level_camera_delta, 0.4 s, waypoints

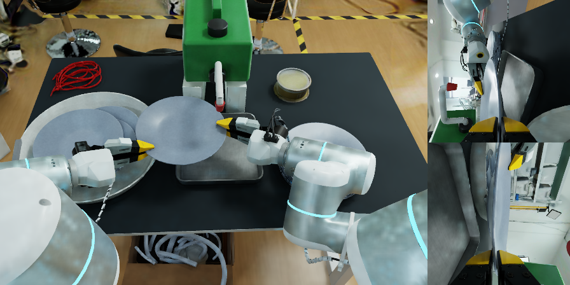R 28 741 664, -89 18 43, -17 -98 5, 4. L -157 734 574, 86 29 43, -23 96 -18, 3. Camera 845, 1 78 63, 100 -1 0

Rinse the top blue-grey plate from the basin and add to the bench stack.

R523498500500499500496 L526501495500500499497
